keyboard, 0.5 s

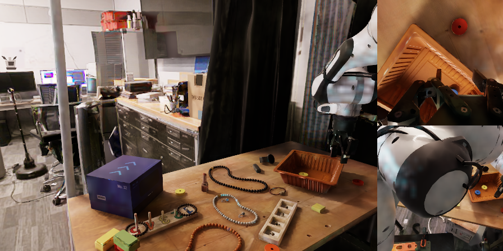R 550 365 869, -1 100 1, 4 1 -100, 54. Camera 466, -1 25 97, 100 3 0

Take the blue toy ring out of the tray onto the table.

> a67 f6 w1 q4
